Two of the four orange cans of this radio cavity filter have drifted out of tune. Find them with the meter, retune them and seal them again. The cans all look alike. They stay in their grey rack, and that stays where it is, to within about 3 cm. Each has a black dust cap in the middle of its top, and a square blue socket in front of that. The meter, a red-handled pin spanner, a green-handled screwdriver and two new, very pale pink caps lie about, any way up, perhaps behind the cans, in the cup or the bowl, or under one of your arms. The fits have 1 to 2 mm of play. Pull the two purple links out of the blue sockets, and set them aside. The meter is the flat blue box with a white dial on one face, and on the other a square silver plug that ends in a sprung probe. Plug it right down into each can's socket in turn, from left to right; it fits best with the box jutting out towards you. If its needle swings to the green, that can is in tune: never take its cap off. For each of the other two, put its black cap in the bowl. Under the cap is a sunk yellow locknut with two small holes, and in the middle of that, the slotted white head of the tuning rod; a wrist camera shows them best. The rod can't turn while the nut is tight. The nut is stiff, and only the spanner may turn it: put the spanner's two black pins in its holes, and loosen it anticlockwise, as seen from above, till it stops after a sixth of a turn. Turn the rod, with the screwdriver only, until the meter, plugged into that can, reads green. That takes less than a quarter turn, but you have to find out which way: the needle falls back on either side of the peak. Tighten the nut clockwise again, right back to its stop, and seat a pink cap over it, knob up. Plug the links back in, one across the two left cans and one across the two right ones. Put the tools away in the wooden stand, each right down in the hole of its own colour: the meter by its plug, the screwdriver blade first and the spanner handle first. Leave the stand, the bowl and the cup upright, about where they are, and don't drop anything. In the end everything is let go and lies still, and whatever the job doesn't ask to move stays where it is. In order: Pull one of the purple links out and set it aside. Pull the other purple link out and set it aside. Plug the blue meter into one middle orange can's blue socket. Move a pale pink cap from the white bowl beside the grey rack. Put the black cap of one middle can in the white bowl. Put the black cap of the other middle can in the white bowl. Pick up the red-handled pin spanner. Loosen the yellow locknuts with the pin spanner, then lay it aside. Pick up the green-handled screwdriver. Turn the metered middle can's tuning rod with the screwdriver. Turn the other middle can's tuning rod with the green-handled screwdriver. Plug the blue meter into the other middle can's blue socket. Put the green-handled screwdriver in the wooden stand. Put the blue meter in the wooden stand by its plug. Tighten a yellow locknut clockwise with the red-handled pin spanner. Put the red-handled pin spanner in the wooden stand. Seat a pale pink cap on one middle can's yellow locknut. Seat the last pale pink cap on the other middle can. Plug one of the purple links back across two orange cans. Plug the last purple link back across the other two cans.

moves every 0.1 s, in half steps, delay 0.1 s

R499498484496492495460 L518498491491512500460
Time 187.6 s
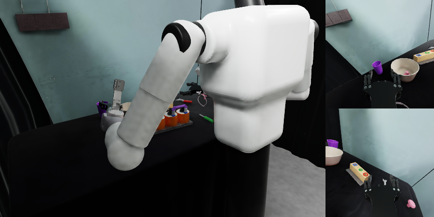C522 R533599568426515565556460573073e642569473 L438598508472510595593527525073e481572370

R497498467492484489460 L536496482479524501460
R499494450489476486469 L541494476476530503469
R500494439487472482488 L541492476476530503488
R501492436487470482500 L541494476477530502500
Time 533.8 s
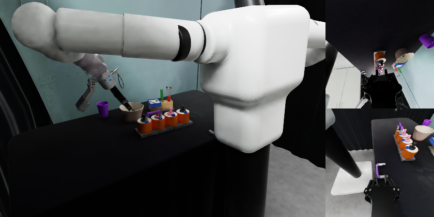C522 R580616492432561460450501587030e671521480 L467589472536582544445481581026e447504369

R501520485504490500500
R499510488502494501500
R495508493
R491510495
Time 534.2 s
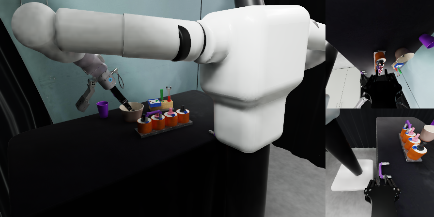C522 R581619489434562457445499583030e670525480 L467589472536582544445481581026e447504369

R488512492
R488510494
R489510495
R489508495
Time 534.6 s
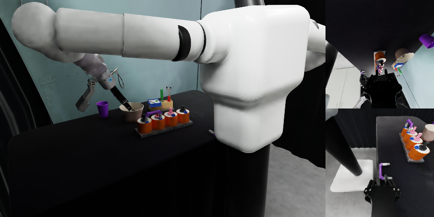C522 R579621487434562457445499583030e670527480 L467589472536582544445481581026e447504369

R493506496
R496502500
hold
hold
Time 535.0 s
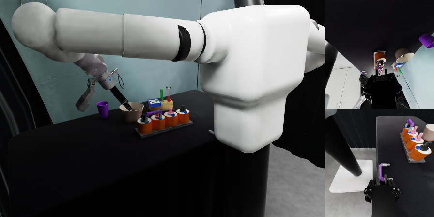C522 R578622487434562457445499583030e670528480 L467589472536582544445481581026e447504369

hold
R491508495
R485514490
R483512489
R486510493
R488508494
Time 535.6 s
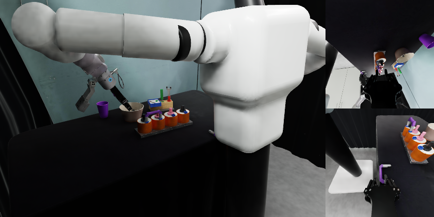C522 R575625485434562457445499583030e669531480 L467589472536582544445481581026e447504369

R489508495
R489508495
R489510495
R493506496
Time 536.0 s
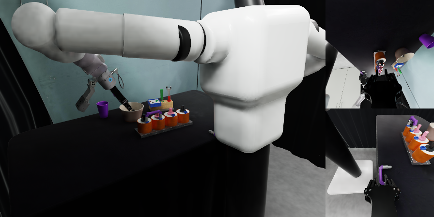C522 R574626484434562457445499583029e668533479 L467589472536582544445481581026e447504369

R496502498
hold
R499500502500500500470
R499500502500500500470
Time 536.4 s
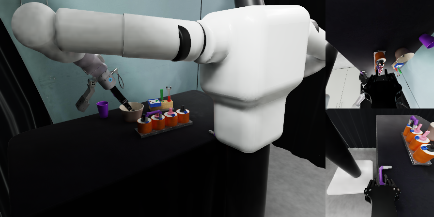C522 R573627484434562457445499583023e668534479 L467589472536582544445481581026e447504369

R500500500500500500483
R501500498500500500489
R501500498500500500489
R500500500500500500489
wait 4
R500478500 L505498503499492493500
R500456500 L512498506497484487500
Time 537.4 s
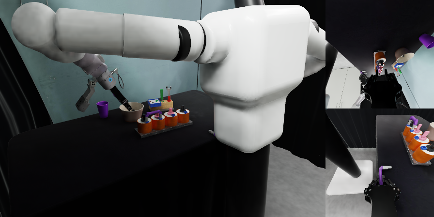C522 R573625484434562457445499584011e668532480 L468589472537581544443483580026e447504369

R501438512496502498490 L513500509498478486500
R503432521496504495490 L517500511497476483500
R502446523497504496490 L514500507497480487500
R494452533493506492490 L512500508496482489500
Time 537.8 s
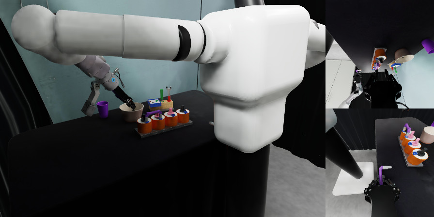C522 R573613486434562457447503585011e670525481 L471589474539578549429491570026e447505368

R489452544486510488490 L513498509498480486500
R482446558488512489490 L513500509498480486500
R474450556488514489490 L516502508497480485500
R463448551486516488490 L515500510495480484500
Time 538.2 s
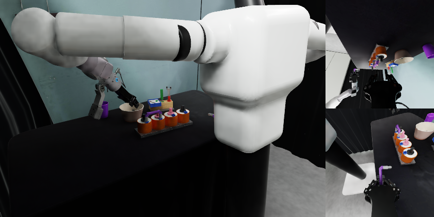C522 R572606494437563455454517587011e669524482 L474588476540575553420500561026e447506368

R461452545486514488490 L514500507497482485500
R451454543486512488490 L513500509497482485500e500516496
R443456541486514488490 L516500508496480482500
R443458536487514491490 L516500508497482485500
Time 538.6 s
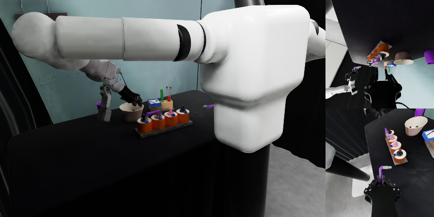C522 R563596503440565454469534589011e663531486 L478588478542571557413513547026e447508368

R440464530487514491490 L514502507497484485500
R435468527486514488490 L513500509497482483500
R432468524486512488490 L513500509497482485500
R428472522488512489490 L514500507495484484500
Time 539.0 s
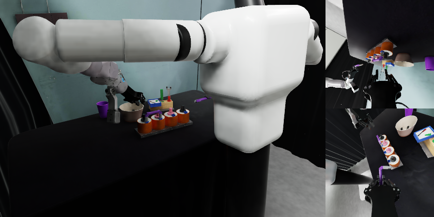C522 R553591508441566453480545587011e655537491 L481587480542568560410524537026e447510367

R427476517488512489490e437508540 L514500507496484482500
R425478516486512488490e434500541 L516502508497484485500
R453484512493506492490 L511502505498492490500
R450488506494506495490 L511500505498492490500
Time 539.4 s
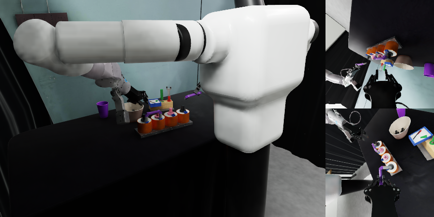C522 R540587511443567452492554584011e643540498 L484587481543564563410535526026e447511367

R437492504489510490490 L511498510497486485500
R421488500489510490490 L515500510496484482500
R445490501494506495490e454492519 L511500505496490489500
R456492498495504497490e467486517 L514500507497488485500
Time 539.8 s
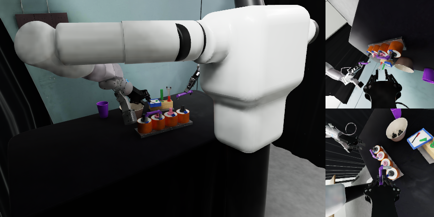C522 R528586512444567451502560580011e632542502 L486587483544561566412545516026e447512368

R461502502496506494490 L520498513495480475500
R471498496 L525502513494480472500
R487496498 L527500514494480472500
R498496504e503478508 L527500514492480471500
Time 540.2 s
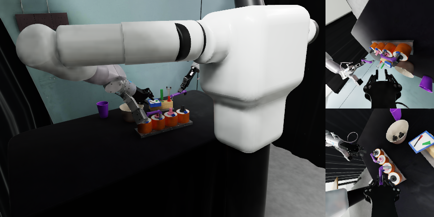C522 R522586512445568451505562579011e627541504 L490586485545555570421561503026e446513369

R497496501e505472512 L528500512493480470500
R504500506 L525500513493482470500
L525502513492482471500
L524500514493482470500
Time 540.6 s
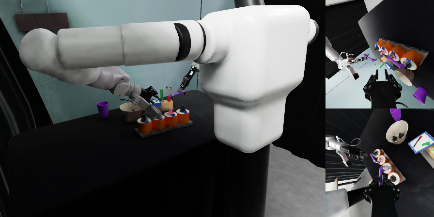C522 R522586512445567451505561579011e627538505 L496585489546548575440579487026e446516371

Re504474509 L528500512493484470500
Re504468511 L528500512493484470500
R504502506 L529498513492484467500
L529498514492486467500
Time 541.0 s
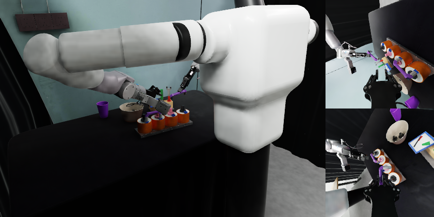C522 R522586512445568451505562579011e628536506 L500585491546541578460589477026e446518374

L527498514494486468500
Re503472508 L525500513494486468500e502528510
Re502468510 L525502513492486467500e504530511
R504502505 L526500515493486465500
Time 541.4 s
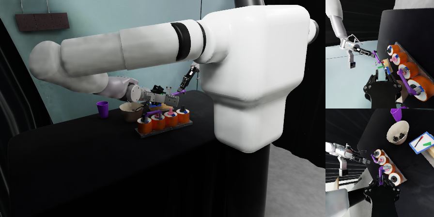C522 R521586512445567451505562578011e628534507 L505584494547534582486594469026e446522376

L524500514493488465500
L524500514493490465500
Re501474507 L524500514492490467500
Re500470509 L525502517492492471500
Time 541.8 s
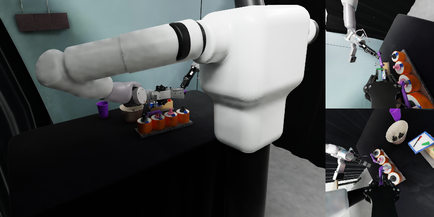C522 R522586512445567451505562578011e628532507 L510583497547526584514592464026e447527380

R503500504 L524502519496494478500
L520502519497496483500
L511504510498498490500
L504502509
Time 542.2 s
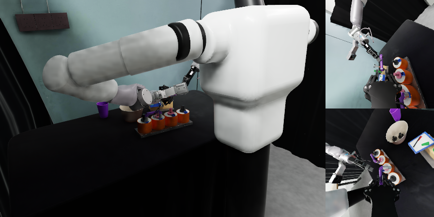C522 R522586512445568451505562579011e628529508 L515584501547522586529588462026e448530384

Re499474506 L505504512
Re496472507 L506502514
R503502504 L506504514
L505504516
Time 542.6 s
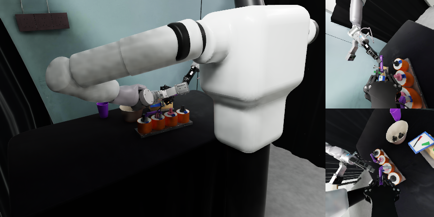C522 R522586512445568451505561579011e628526509 L516584503547521586530587462026e448532386

L504504513
L501502507
Re498484504
Re498486504
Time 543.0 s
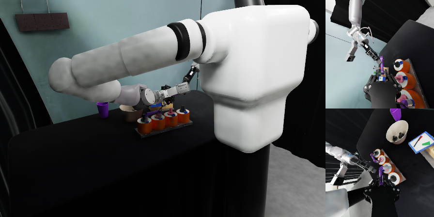C522 R522586511445567451505562578011e628525509 L517585504547521586530587462026e448532388

hold
hold
hold
hold
hold
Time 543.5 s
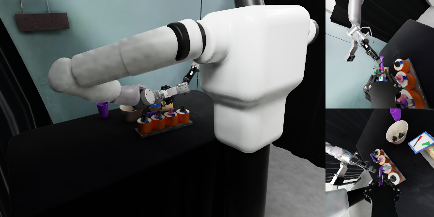C522 R522586512445567451505562579011e628524509 L517585505547521586530588462026e448533388

hold
hold
L507504513500498500500
L513508522502496501500
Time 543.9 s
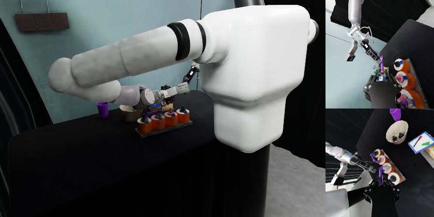C522 R522586512445567451505562579011e628524509 L517585505547521586530588462026e448533388

L514504516
L511504514
L507504517
L510504516503498499500
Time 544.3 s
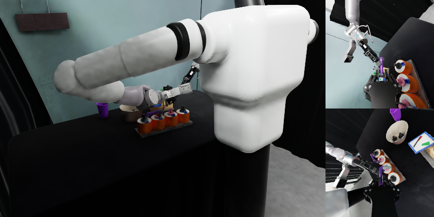C522 R522586512445567451505562579011e628524509 L519586509545521587530588463026e449535392

L509504513
L508504511
L504502509
L504502509
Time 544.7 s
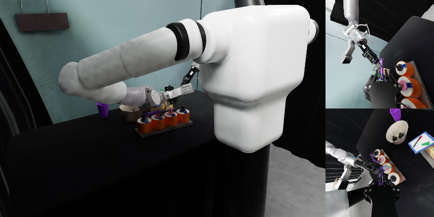C522 R522586512445567451505562579011e628524509 L521587511545520587531588464026e450537395

L505502512
L503500508
hold
L500500500500500500473
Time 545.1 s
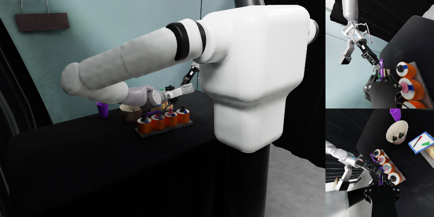C522 R522586512445567451505562579011e628524509 L521587513545520587531588464026e451537397

L500500500500500500473
L500500500500500500485
L500498500500500500488
L500500500500500500488
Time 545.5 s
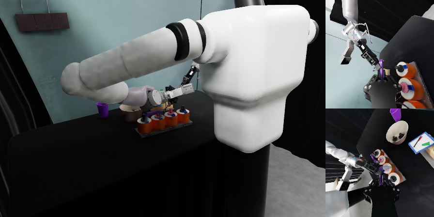C522 R522586512445567451505562578011e628524509 L521587513545520587531588464013e451537397

L500500500500500500488
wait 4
R500500500500500500517
R500500500500500500517
R500500500500500500513
hold
hold
